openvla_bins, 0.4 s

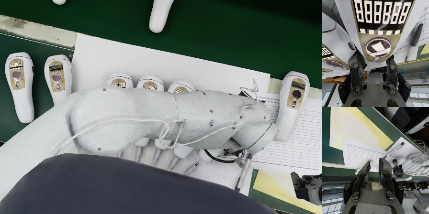R 335 179 856, -19 -2 98, -94 28 -17, 24. L 151 96 945, -8 24 97, 74 66 -10, 59. Camera 974, 0 -16 -99

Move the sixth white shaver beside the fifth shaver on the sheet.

128 128 128 128 128 128 50 128 128 128 129 130 128 86
